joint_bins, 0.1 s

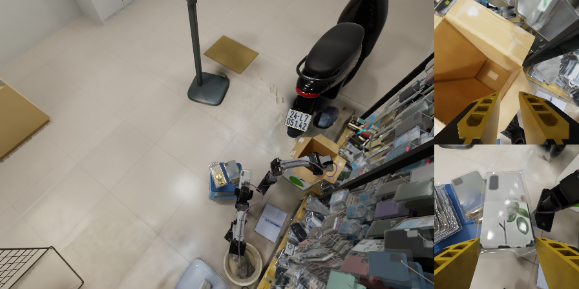R joints 116 54 43 -36 2 -2, -115 24 179, -26 63 -73, 90 43 5, 80. L joints 41 82 99 -78 5 8, 249 429 305, 41 25 -88, 52 -85 1, 28. Camera -58 -395 1801, -25 34 -91, 80 60 0

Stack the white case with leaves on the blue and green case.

128 139 133 133 117 119 185 128 128 128 128 128 128 76
